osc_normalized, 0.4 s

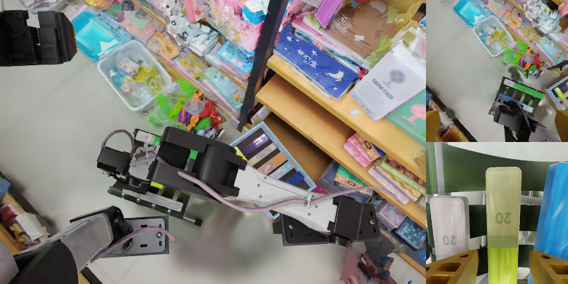R 170 234 -214, 6 20 -98, 94 -33 -1, 39. L 275 277 326, 52 1 -85, 0 -100 -1, 93. Camera -2 27 704, 28 -2 -96, -6 -100 0

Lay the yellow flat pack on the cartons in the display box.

[-0.003, 0.002, -0.033, 0.000, 0.000, 0.000, 0.15, 0.000, 0.000, 0.000, 0.000, 0.000, 0.000, -1.00]
